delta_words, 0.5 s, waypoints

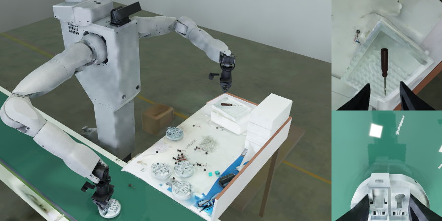R -290 1314 1131, -1 100 2, 34 -1 94, 46. L 361 1117 1855, 0 100 1, 13 -1 99, 37. Camera 1348, 0 56 83, 100 0 0

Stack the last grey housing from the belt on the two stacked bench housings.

R right 57 up 77 away 79 tipnear 1 cw 9 tipright 1 close 12 L right 0 open 1
